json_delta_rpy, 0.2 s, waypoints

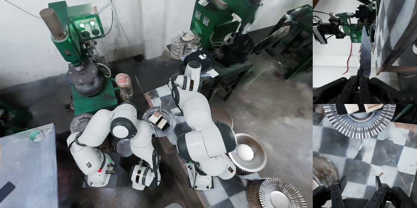R 444 -241 217, 0 0 -100, 82 57 0, 70. L 180 -19 106, 97 -25 0, -1 -2 -100, 2. Camera -193 -41 1245, 49 1 -87, 3 -100 1

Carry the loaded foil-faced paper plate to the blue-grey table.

{"right": {"position": {"x": 0.1, "y": 0.2, "z": 0.3}}, "left": {"position": {"x": -11.0, "y": 46.0, "z": 2.1}, "rotation": {"roll": 1.1, "pitch": -0.3, "yaw": 10.2}, "grip": 0.00}}
